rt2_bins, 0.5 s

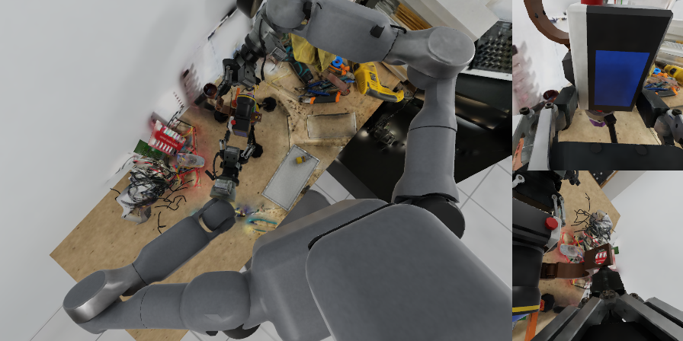R 493 83 352, -22 78 -59, 34 63 70, 0. L 411 45 243, 80 -55 -23, -56 -83 1, 62. Camera 172 95 1094, 11 -5 -99, -39 -92 0

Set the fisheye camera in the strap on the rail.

0 111 105 131 128 128 128 255 128 128 128 128 128 128 192
